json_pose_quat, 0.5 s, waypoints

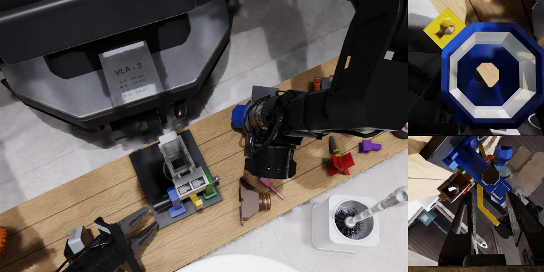R 298 -58 219, -44 82 -37, -72 -7 70, 28. L 179 205 203, -36 9 -93, 84 -41 -36, 64. Camera 427 4 912, -33 12 -94, 34 94 0
{"right": {"position": [0.298, -0.058, 0.219], "rotation": [0.065, -0.472, 0.680, 0.557], "gripper": 0.028}, "left": {"position": [0.179, 0.205, 0.203], "rotation": [0.137, -0.829, -0.526, 0.130], "gripper": 0.064}}

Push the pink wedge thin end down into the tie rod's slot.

{"right": {"gripper": 0.029}, "left": {"position": [0.165, 0.248, 0.207], "rotation": [0.275, -0.720, -0.630, -0.097], "gripper": 0.023}}
